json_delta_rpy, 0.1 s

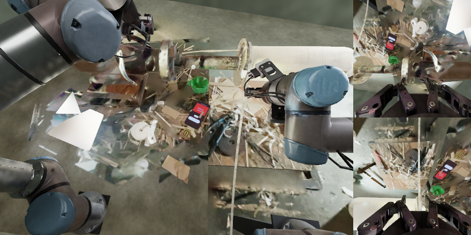R 468 -233 242, 57 0 -82, 0 100 -1, 60. L 555 206 405, 43 0 -90, -1 100 0, 61. Camera 74 -7 744, 47 12 -88, 12 -99 -7

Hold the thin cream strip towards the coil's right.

{"right": {"position": {"x": 10.1, "y": -8.1, "z": -14.4}, "grip": 0.57}, "left": {"position": {"x": 18.3, "y": -8.0, "z": -15.4}, "rotation": {"roll": 0.0, "pitch": 1.9, "yaw": 0.0}, "grip": 0.71}}
